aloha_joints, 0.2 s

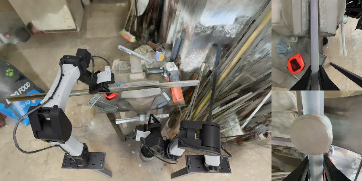R joints 78 113 24 60 64 -66, 217 -31 50, 96 18 -20, 19 6 98, 21. L joints -4 93 87 -77 33 77, 301 196 201, 5 -55 -83, -99 -12 2, 10. Camera -120 39 892, 52 2 -86, 3 -100 -1
[-0.069, 1.625, 1.512, -1.347, 0.578, 1.340, 0.11, 1.357, 1.970, 0.426, 1.056, 1.125, -1.147, 0.22]

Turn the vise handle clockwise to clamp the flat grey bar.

[-0.070, 1.623, 1.514, -1.343, 0.568, 1.332, 0.00, 1.353, 1.966, 0.424, 1.070, 1.114, -1.141, 0.00]
